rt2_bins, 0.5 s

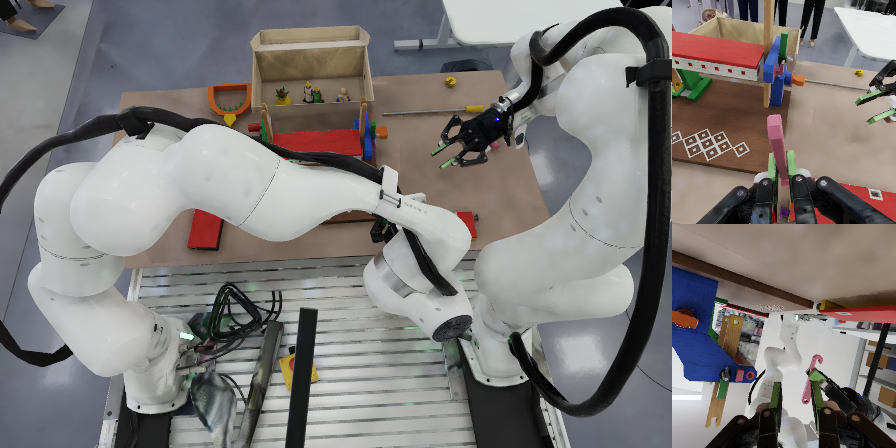R 346 -301 137, -41 87 -28, -83 -48 -28, 33. L 213 -164 153, 87 10 -48, 20 -97 16, 9. Camera -193 -21 939, 43 -2 -90, -7 -100 -1

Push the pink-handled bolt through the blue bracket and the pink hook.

0 139 105 121 106 90 150 155 140 148 99 143 133 109 255
